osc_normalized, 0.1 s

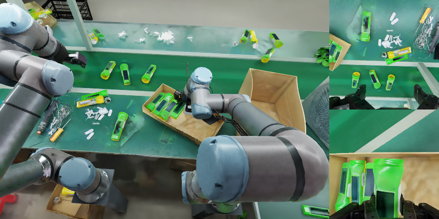R 410 -100 133, 21 18 -96, -48 -84 -26, 42. L 372 370 420, 46 1 -89, -3 100 0, 88. Camera -176 -35 936, 57 3 -82, 7 -100 1

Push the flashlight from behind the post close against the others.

[0.006, 0.005, -0.031, 0.000, 0.000, 0.000, 0.95, 0.000, 0.000, 0.000, 0.000, 0.000, 0.000, -1.00]
